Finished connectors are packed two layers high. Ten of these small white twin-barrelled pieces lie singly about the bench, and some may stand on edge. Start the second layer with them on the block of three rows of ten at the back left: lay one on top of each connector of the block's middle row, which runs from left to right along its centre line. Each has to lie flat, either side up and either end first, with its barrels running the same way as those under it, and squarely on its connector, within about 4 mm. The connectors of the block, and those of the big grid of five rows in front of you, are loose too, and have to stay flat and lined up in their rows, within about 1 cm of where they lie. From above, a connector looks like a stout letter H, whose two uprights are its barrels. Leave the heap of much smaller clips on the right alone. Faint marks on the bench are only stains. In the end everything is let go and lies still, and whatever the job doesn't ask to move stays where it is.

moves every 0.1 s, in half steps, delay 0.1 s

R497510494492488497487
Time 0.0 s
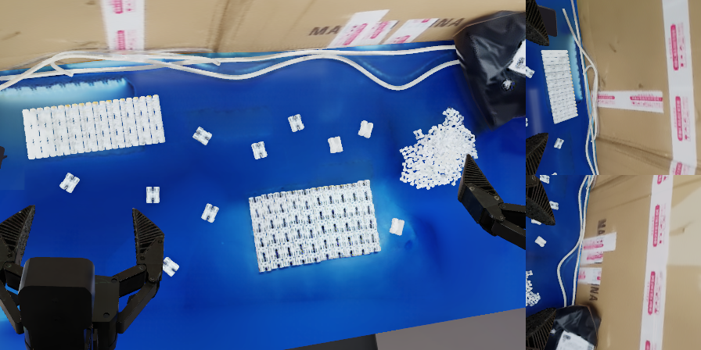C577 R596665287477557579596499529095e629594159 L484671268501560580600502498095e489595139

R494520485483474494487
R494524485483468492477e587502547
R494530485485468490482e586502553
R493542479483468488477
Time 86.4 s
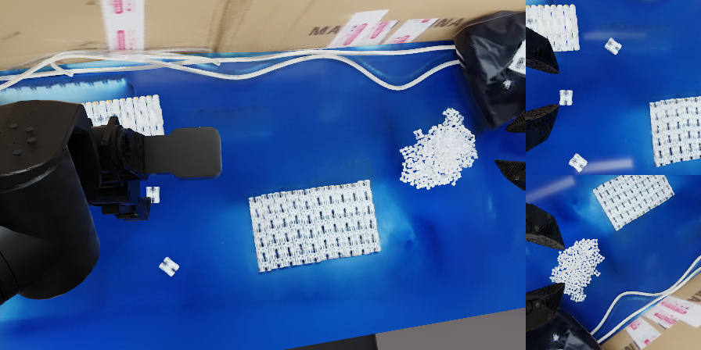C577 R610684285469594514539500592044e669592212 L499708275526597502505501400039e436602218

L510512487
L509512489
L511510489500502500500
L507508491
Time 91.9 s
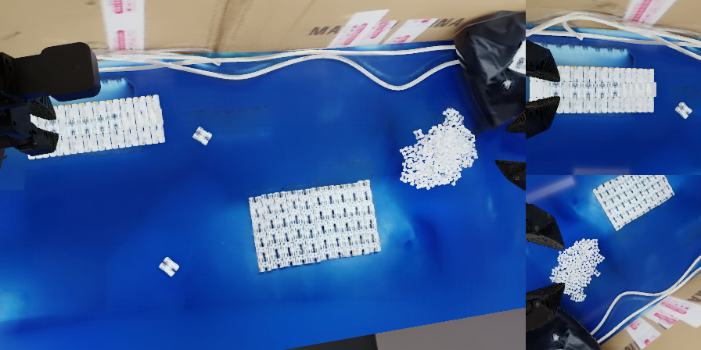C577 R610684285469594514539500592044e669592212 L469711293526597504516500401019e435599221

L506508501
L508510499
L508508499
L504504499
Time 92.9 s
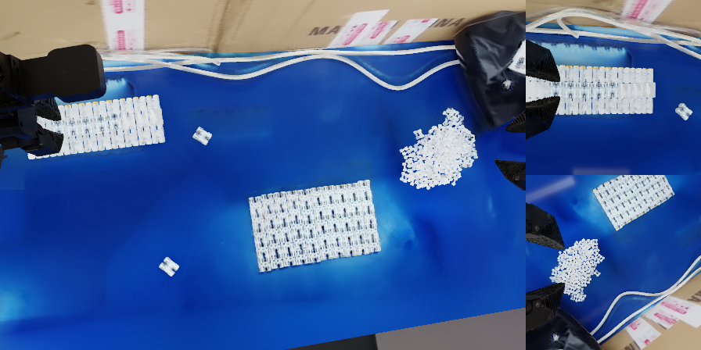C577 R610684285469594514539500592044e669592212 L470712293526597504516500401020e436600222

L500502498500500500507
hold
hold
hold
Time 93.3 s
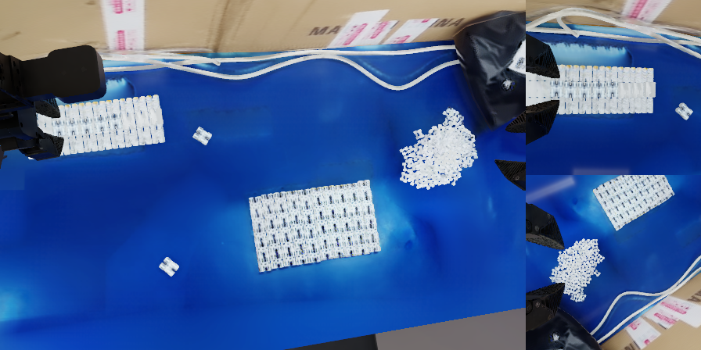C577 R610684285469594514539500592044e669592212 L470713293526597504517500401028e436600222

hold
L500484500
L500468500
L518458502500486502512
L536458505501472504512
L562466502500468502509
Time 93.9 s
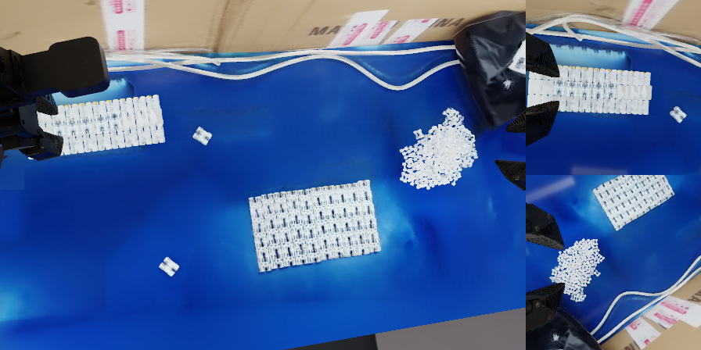C577 R610684285469594514539500592044e669592212 L471707293523597506524500403033e435599221

L573476499498468502500
L582484502500470502500
L582488502500470502500
L557492499498482500500
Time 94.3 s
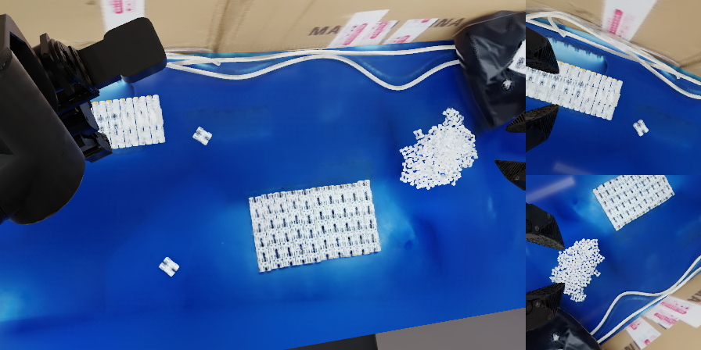C577 R610684285469594514539500592044e669592212 L484703293518598510546501411039e440605222

L556496501498482500500
L560498502498472504500
L561498498498480498500
L557502499498480498500
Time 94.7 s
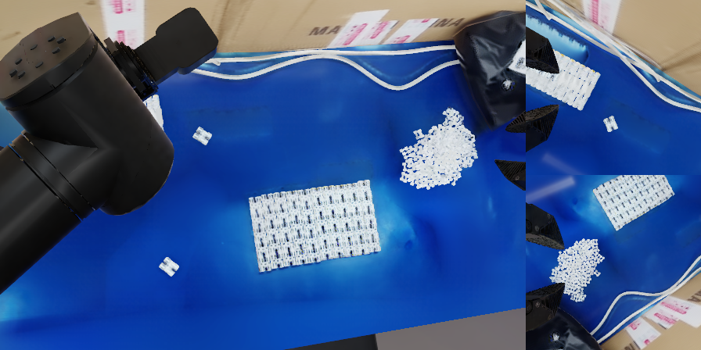C577 R610684285469594514539500592044e669592212 L496703293514598511560501420039e451613224

L558506501498472504500
L557502499498480500500
L549506498498482498500
L536512501498478502500
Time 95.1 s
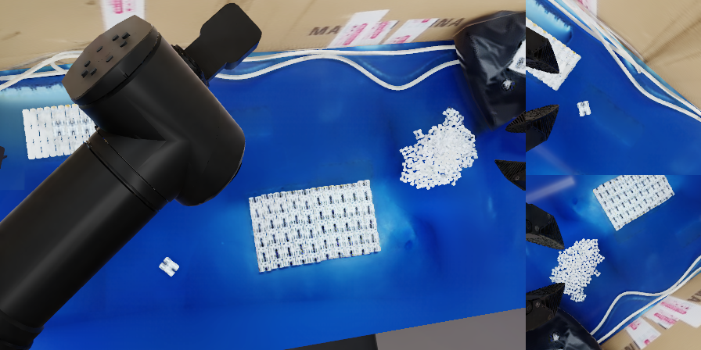C577 R610684285469594514539500592044e669592212 L506704293512599513571501430039e464620225

L547512494496480501500
L525508493496484503500e620542461
L514506498493486505500e624538463
L526510487491484505500e619532469
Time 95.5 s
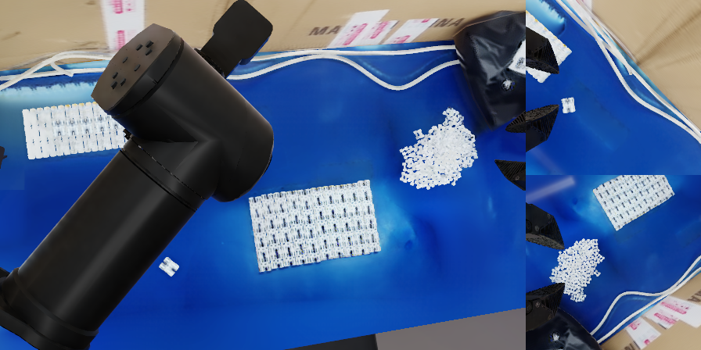C577 R610684285469594514539500592044e669592212 L511706295511598515578501437039e474625223

L533514480492484503500e600522476
L531516482494486499500e570512485
L520516486496490498500
L506512497498492500500
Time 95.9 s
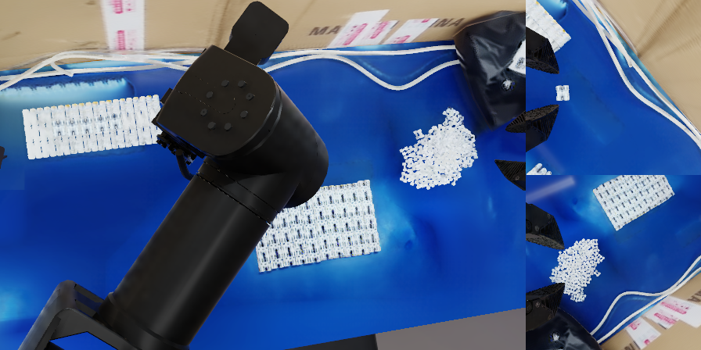C577 R610684285469594514539500592044e669592212 L516709293508599512583501444039e490628219

L510512499498492500500
L508510501498492500500
L504506501
hold
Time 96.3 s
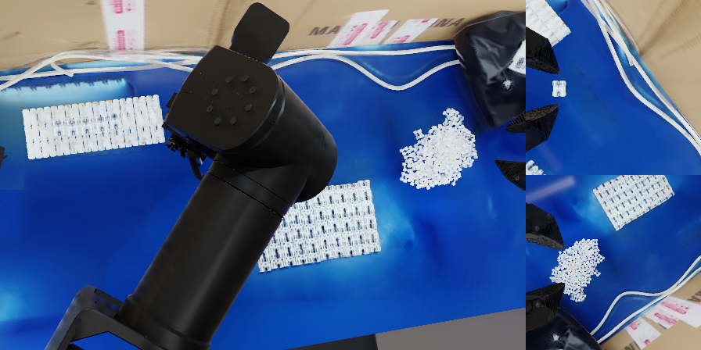C577 R610684285469594514539500592044e669592212 L518711292507599512585500448039e494628219

hold
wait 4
L500506500
L500512500
L500516498
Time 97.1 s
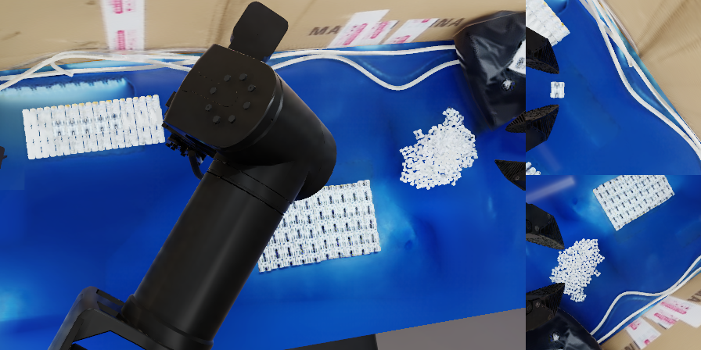C577 R610684285469594514539500592044e669592212 L517712293507599512586500448039e495628219

L501512496500498500500
L501510496
L502514496
L500510498
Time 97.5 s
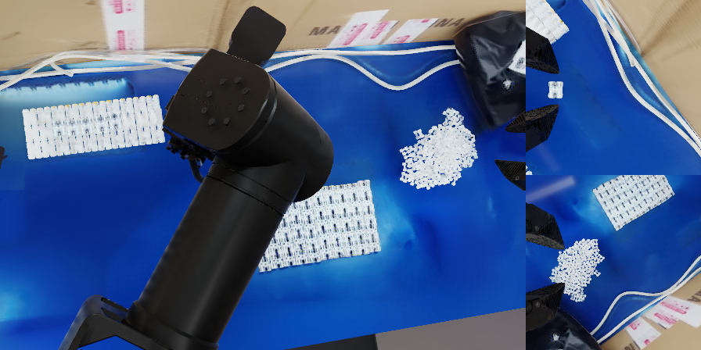C577 R610684285469594514539500592044e669592212 L517714293507599512586501449039e496628218

L501504496
L502500498500500500473
L502500498500500500473
L502500498498500500480
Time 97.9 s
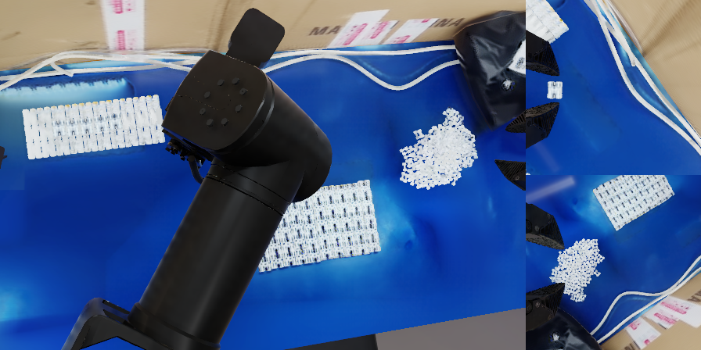C577 R610684285469594514539500592044e669592212 L517715293506599512586501449027e497628218

L500500500498500500492
L500500500500500500494
L500500500500500500494
L500500500500500500494
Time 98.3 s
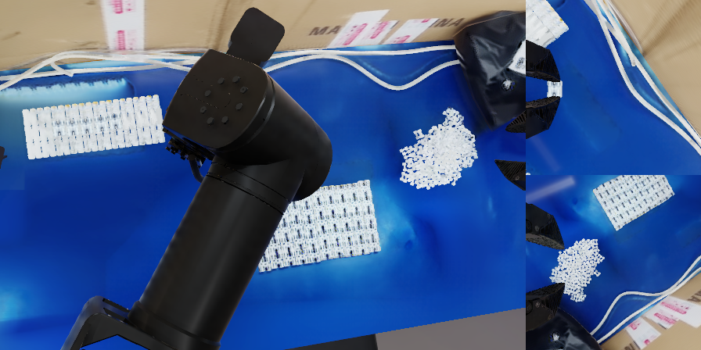C577 R610684285469594514539500592044e669592212 L517715293506599512586501449019e497628218

L500500500500500500504
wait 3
L500482500
L500464500
L481452508502514500500
L463450507502526500500
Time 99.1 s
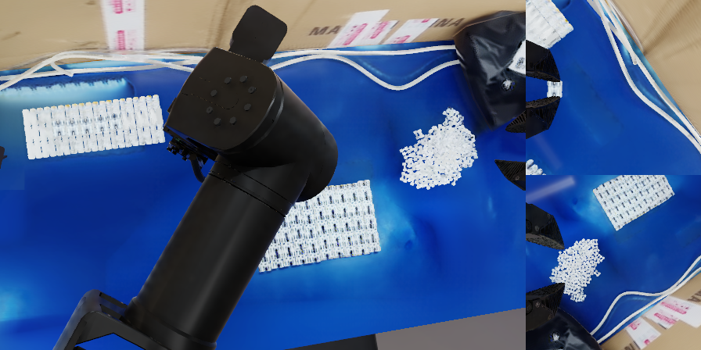C577 R610684285469594514539500592044e669592212 L517711291508599511585499448019e493628219

L437462506504530502500
L431472505504532502500
L447484503502522502500
L447488503502520502500
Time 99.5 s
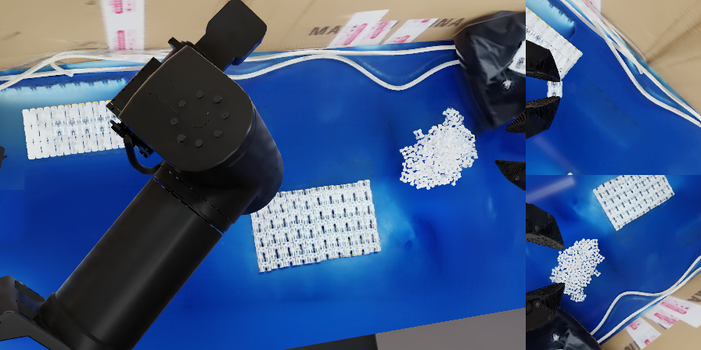C577 R610684285469594514539500592044e669592212 L506704292510599510573500432019e477626219

L439490502500526500500
L439492502502520502500e456490478
L439492504502520502500e463490475
L436500494500526500500
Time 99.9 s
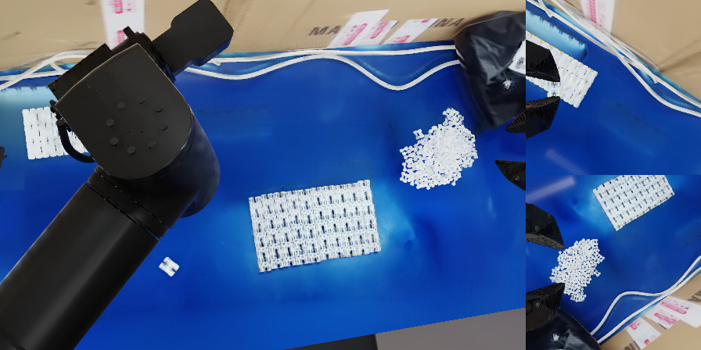C577 R610684285469594514539500592044e669592212 L496702293511599509561500421019e466623217

L434500498500520502500
L436502500500518502500
L432504499500524500500
L434504500500520502500
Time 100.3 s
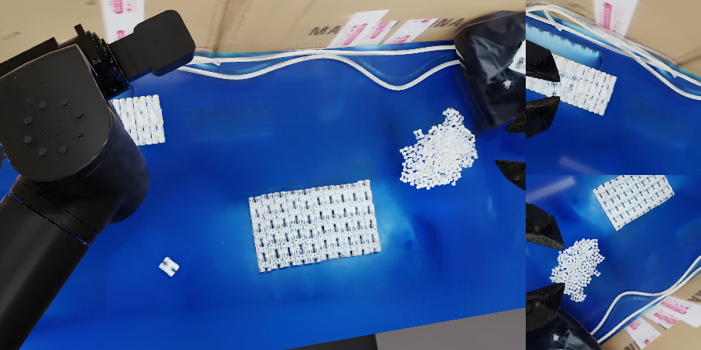C577 R610684285469594514539500592044e669592212 L485702292513599506546500411019e456620213

L436510498500520502500
L440514498500524500500
L440510498502518502500
L456516500500516502500
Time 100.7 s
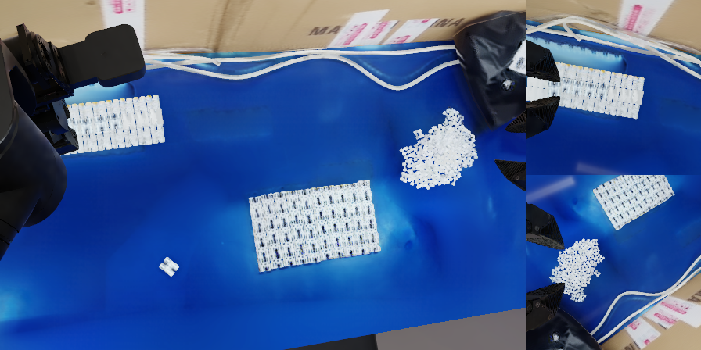C577 R610684285469594514539500592044e669592212 L473704292514599504531500405019e448615211

L468522498500518500500
L470520500500516502500
L476516501500512502500
L484510502500508500500
